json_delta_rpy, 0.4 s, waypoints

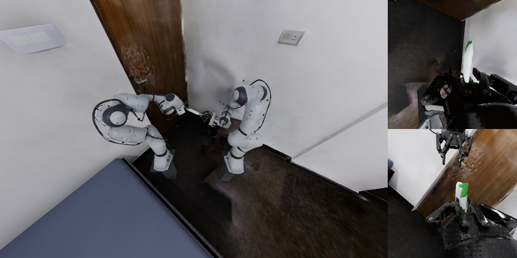R 431 -10 261, 39 91 10, 68 -37 63, 24. L 381 129 342, 48 -27 -84, 73 -41 55, 65. Camera -457 5 1114, 62 4 -79, 4 -100 -2

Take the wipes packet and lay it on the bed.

{"right": {"position": {"x": -33.1, "y": 34.0, "z": -7.9}, "rotation": {"roll": 0.2, "pitch": 6.6, "yaw": 0.5}, "grip": 0.00}, "left": {"position": {"x": 0.1, "y": -0.2, "z": 0.1}}}
